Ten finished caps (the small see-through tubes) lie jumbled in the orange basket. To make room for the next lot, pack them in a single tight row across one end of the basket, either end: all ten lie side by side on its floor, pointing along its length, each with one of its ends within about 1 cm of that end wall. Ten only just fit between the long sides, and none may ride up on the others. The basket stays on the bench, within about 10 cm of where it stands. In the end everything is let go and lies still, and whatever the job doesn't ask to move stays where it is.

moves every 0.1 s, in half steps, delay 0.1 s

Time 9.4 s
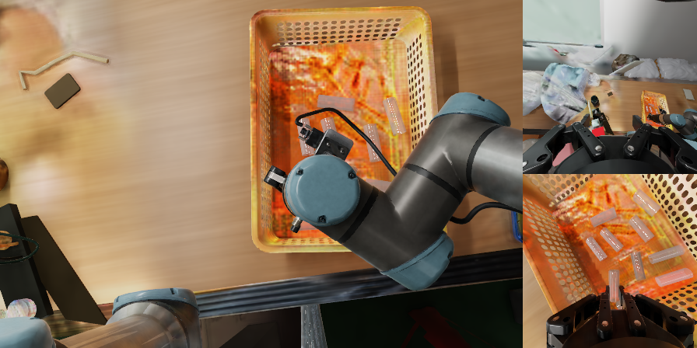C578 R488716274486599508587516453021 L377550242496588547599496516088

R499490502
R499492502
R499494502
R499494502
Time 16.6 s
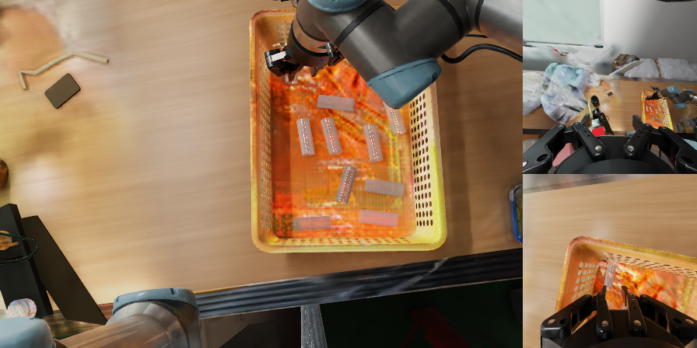C578 R488716327480598499595519526034 L377550242496588547599496516088

R552502467515416485500
R556502465513412484500
R559502464513408484500
R559502464511408483500
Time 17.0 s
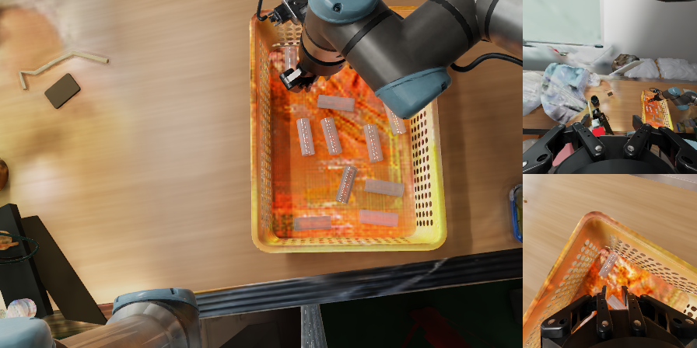C578 R494716323486599500581512557034 L377550242496588547599496516088

R559500464509408484500
R558500466509412484500
R554500468506416485500
R550500471505422487500
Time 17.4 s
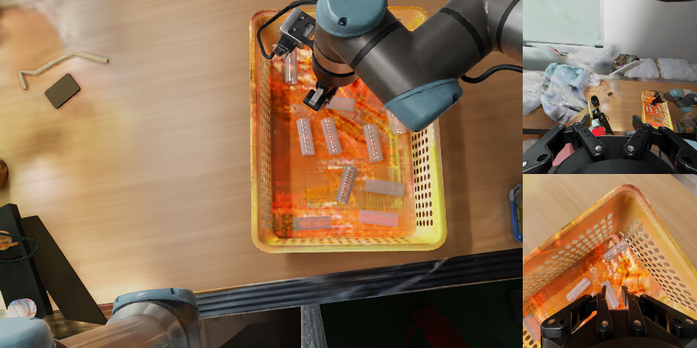C578 R501716319493600500554504584034 L377550242496588547599496516088

R545500472502430488500
R539500476501440489500
R531500481500452491500
R524500486501464494500
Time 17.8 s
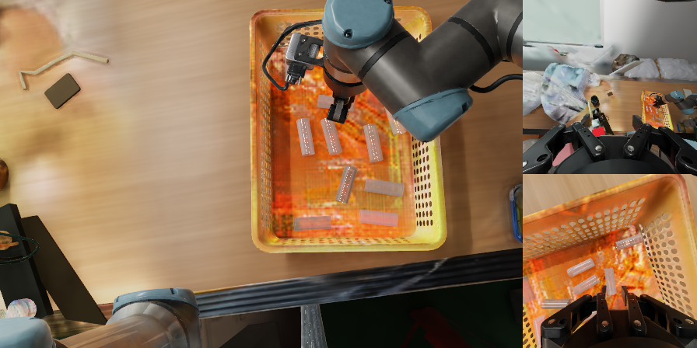C578 R506716315498600500527501596034 L377550242496588547599496516088

R515500490500478496500
R508500493501486498500
R505500496501494498500
hold
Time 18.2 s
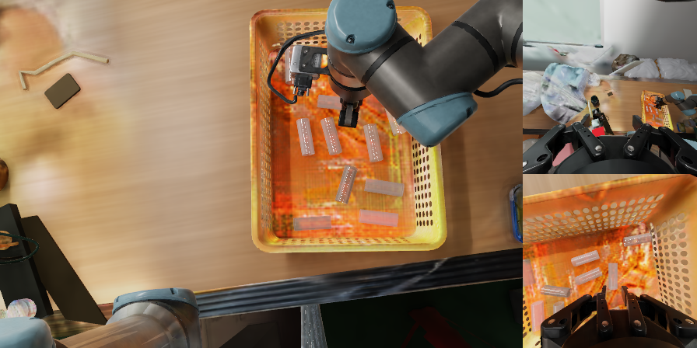C578 R508716314500600500516500599034 L377550242496588547599496516088

hold
hold
hold
hold
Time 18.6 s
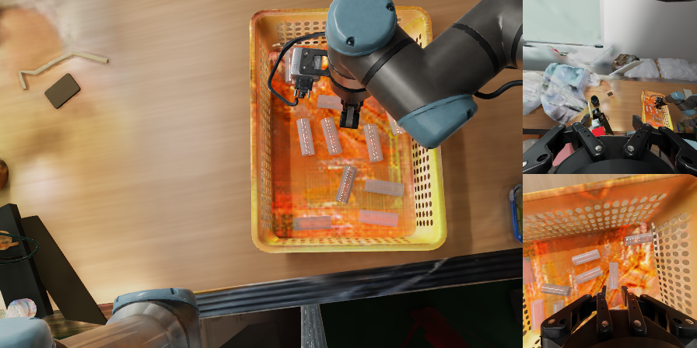C578 R509716314500600500515500599034 L377550242496588547599496516088

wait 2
R499508502
R499518502
R499528502
R500538500
R501538498
R501534498
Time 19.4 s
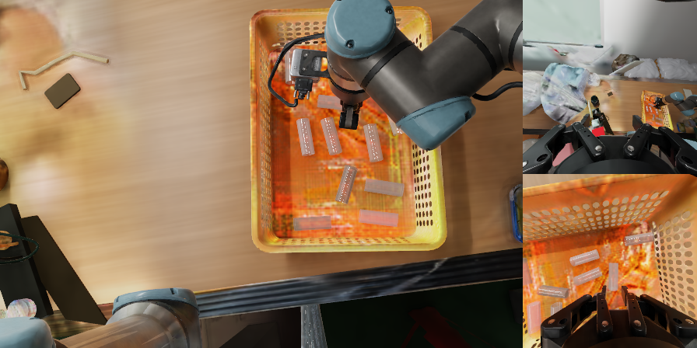C578 R508719314500600501515499599034 L377550242496588547599496516088

R501532498
R501524498498498499466
R501520498498498499466
R501514498498498499466
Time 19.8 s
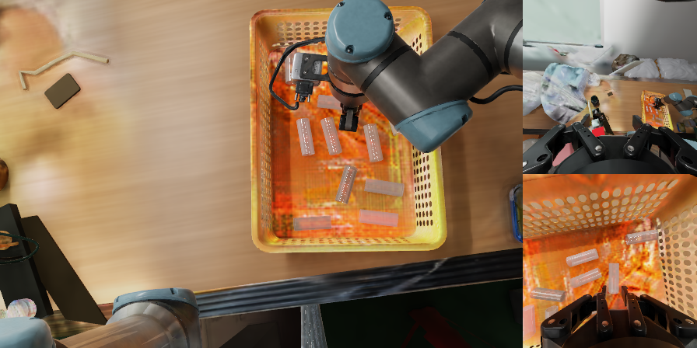C578 R508722314500600500515500599034 L377550242496588547599496516088

R501510498
R501506498500500500473
R501506498500500500479
R501494498500500500479
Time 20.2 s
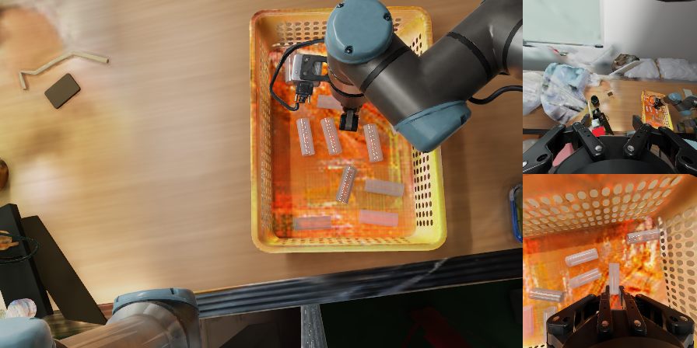C578 R508723314500600500514500599021 L377550242496588547599496516088

R501482498500500500479
R501470498
R501458498
R499454502
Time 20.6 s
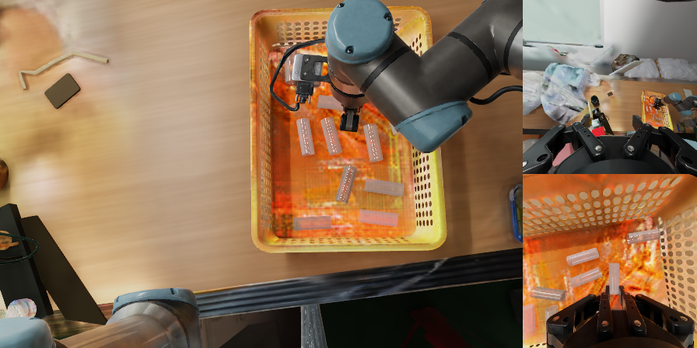C578 R509721314500600500514500599021 L377550242496588547599496516088

R499458502
R499464502
R499474502
R499484502
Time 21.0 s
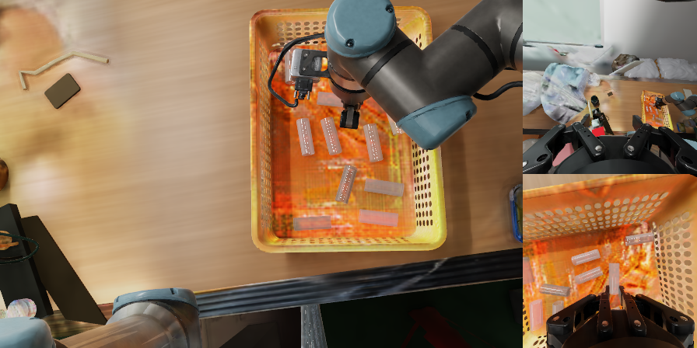C578 R509717314500600500514500599021 L377550242496588547599496516088

R500490500
R500494500
R500496500
R500496500
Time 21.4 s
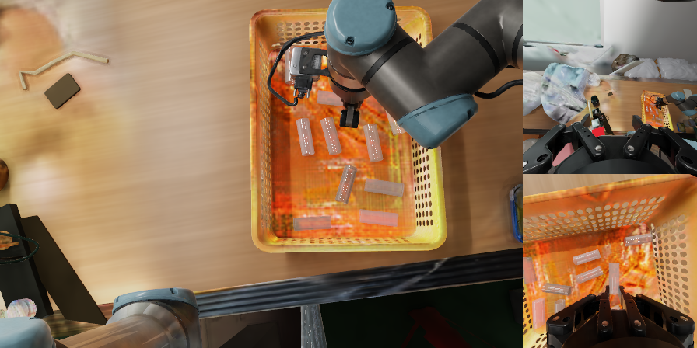C578 R509715314500600500514500599022 L377550242496588547599496516088

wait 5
R501500503500502500490
R503500504498508499490
R505500507498518499490
R510502510499530497490
R515504515500542496490
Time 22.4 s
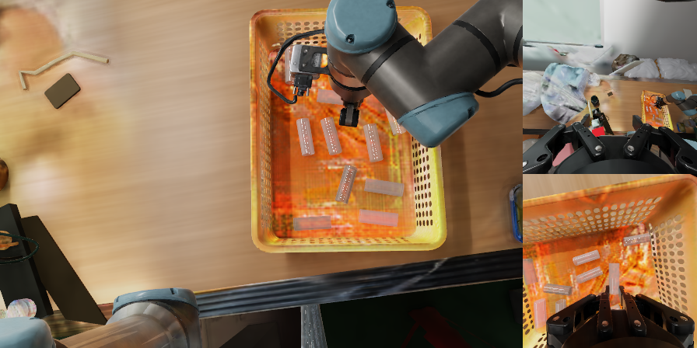C578 R509715314500600500517500599021 L377550242496588547599496516088

R520506518500554496490
R524506522501564494490
R528506524501574494490
R531506526502580492490
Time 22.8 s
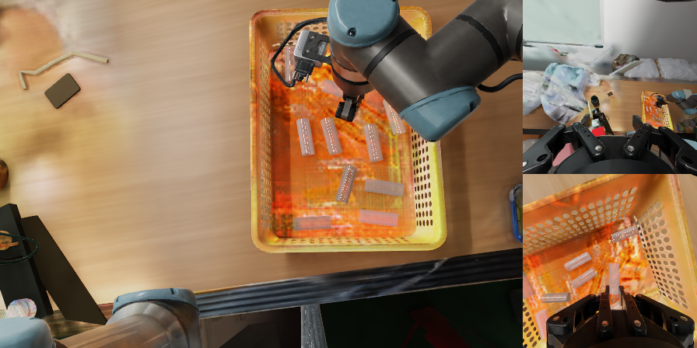C578 R511715316502600500537499593021 L377550242496588547599496516088

R532506529504586493490
R534506530505590491490
R535506531505592491490
R536506529507592492490
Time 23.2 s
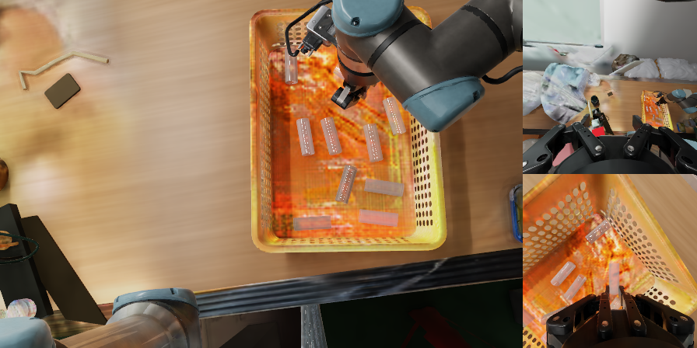C578 R514715319505600500567496574021 L377550242496588547599496516088

R536506529507592492490
R535506528507588492490
R533506527507584492490
R530506524506578494490
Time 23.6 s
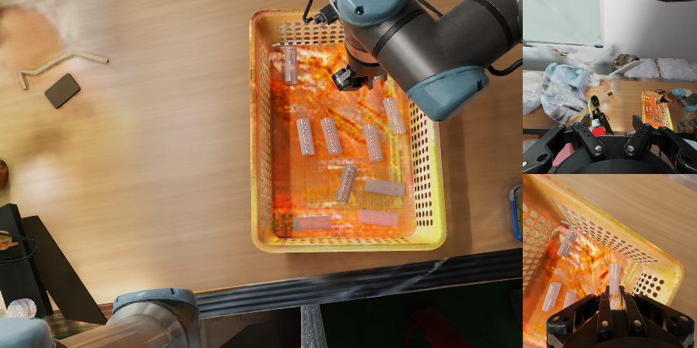C578 R518715323508600501590492544021 L377550242496588547599496516088

R527506522506570494490
R524506518506560494490
R522504514505548496490
R517504511504534497490
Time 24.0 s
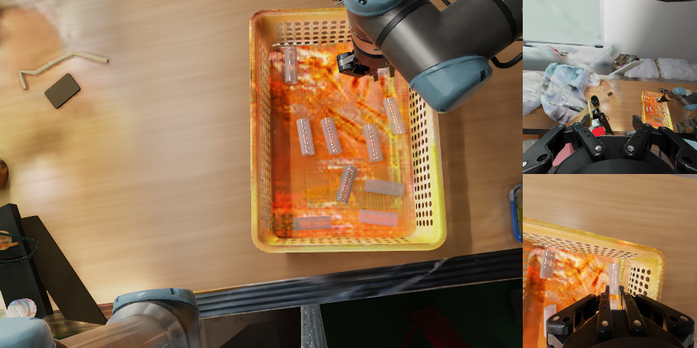C578 R522715326511599500598489515022 L377550242496588547599496516088

R512504507501522498490
R507504504501512498490
R504504502501506498490
R502504501
